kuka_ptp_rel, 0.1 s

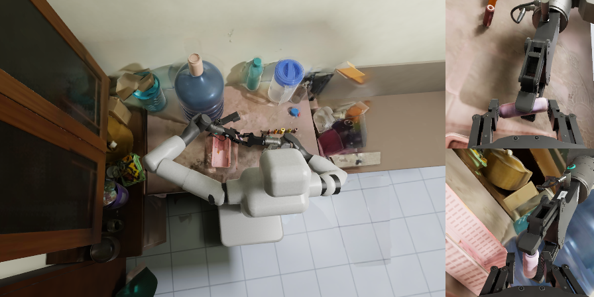R joints 15 37 -51 -96 -24 -38 6, 330 74 150, 18 98 4, 52 -13 85, 31. L joints -96 60 118 -105 -73 21 -45, 337 81 156, -11 -75 -65, -93 -14 33, 56. Camera -104 215 1419, 29 -3 -96, -8 -100 0

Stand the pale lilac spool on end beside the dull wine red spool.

R: PTP_REL {A1 -0.03, A2 -0.02, A3 -0.01, A4 0.05, A5 -0.03, A6 -0.07, A7 -0.05}
R: GRIP(24.3)
L: GRIP(44.3)
